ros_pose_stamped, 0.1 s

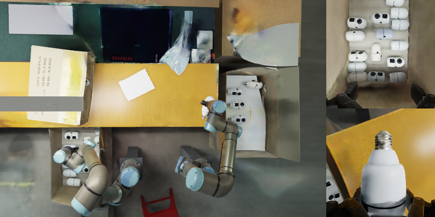R 457 -283 658, 0 0 -100, 36 93 0, 69. L 143 675 512, 0 0 -100, 0 100 0, 87. Camera 520 190 2660, -4 -8 -100, 0 -100 8
right_pose: {position: {x: 0.4566, y: -0.2833, z: 0.6584}, orientation: {x: -0.184, y: -0.983, z: -0.002, w: 0.001}}
right_gripper: {position: 0.0687}
left_pose: {position: {x: 0.1430, y: 0.6751, z: 0.5116}, orientation: {x: -0.001, y: -1.000, z: 0.000, w: 0.001}}
left_gripper: {position: 0.0868}

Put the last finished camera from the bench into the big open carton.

right_pose: {position: {x: 0.4603, y: -0.3607, z: 0.6321}, orientation: {x: -0.313, y: -0.950, z: -0.002, w: 0.001}}
right_gripper: {position: 0.0287}
left_pose: {position: {x: 0.1431, y: 0.6753, z: 0.5116}, orientation: {x: -0.001, y: -1.000, z: 0.000, w: 0.001}}
left_gripper: {position: 0.0865}
